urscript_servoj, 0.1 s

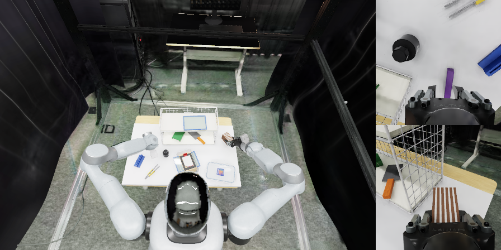R joints 17 37 -85 67 84 0 -16, 665 -292 62, 64 42 -64, 54 -84 0, 44. L joints -32 -50 94 -86 29 -3 47, 592 255 53, 39 11 -91, -38 93 -5, 35. Camera -140 5 1406, 57 0 -82, 1 -100 1
servoj([0.3011, 0.6508, -1.4913, 1.1713, 1.4715, 0.0030, -0.2740]) # right
rq_move(144) # right
servoj([-0.5621, -0.8709, 1.6349, -1.5038, 0.5023, -0.0497, 0.8181]) # left
rq_move(166) # left

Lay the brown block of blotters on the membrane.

servoj([0.3347, 0.5691, -1.5012, 1.3101, 1.4522, -0.0163, -0.2334]) # right
rq_move(180) # right
servoj([-0.5735, -0.8500, 1.5934, -1.5206, 0.4233, -0.0520, 0.8260]) # left
rq_move(144) # left
